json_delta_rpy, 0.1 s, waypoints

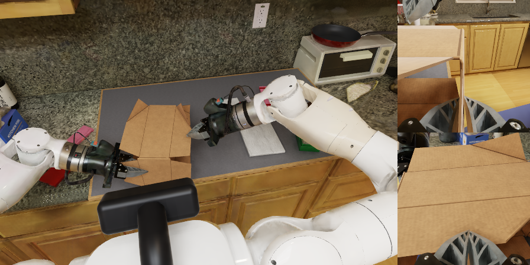R 413 -114 203, 30 79 -54, 94 -35 0, 0. L 355 36 145, -20 -92 -33, -98 20 1, 3. Camera -118 -31 735, 71 -14 -69, -19 -98 0

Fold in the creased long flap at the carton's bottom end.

{"right": {"position": {"x": 1.9, "y": 18.5, "z": -32.6}, "rotation": {"roll": 0.0, "pitch": 0.5, "yaw": 0.1}}, "left": {"position": {"x": -0.3, "y": -0.1, "z": 0.1}, "rotation": {"roll": 0.1, "pitch": 0.9, "yaw": 0.4}, "grip": 0.00}}
